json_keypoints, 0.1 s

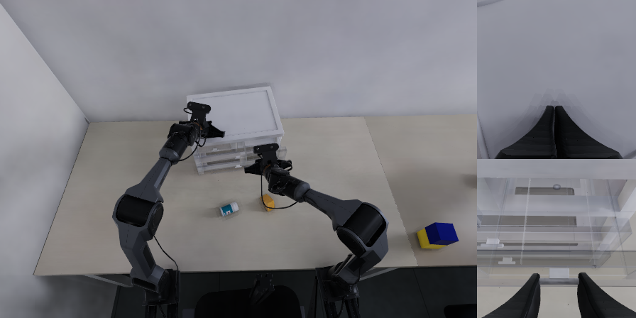R 385 -68 176, 72 9 -69, 13 -99 1, 28. L 498 132 244, 67 -23 -70, -32 -95 0, 0. Camera -113 30 1018, 52 -1 -85, -2 -100 -1
{"right": {"points": [298.6, -79.2, 259.1, 381.5, -44.4, 176.1, 387.8, -92.4, 176.3]}, "left": {"points": [417.0, 159.8, 328.6, 494.7, 122.9, 244.2, 501.0, 141.9, 244.1]}}

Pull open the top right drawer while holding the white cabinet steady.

{"right": {"points": [280.6, -82.9, 258.4, 365.3, -63.3, 175.1, 367.8, -83.2, 175.3]}, "left": {"points": [417.9, 158.8, 324.2, 493.3, 123.2, 237.4, 499.7, 142.2, 237.4]}}
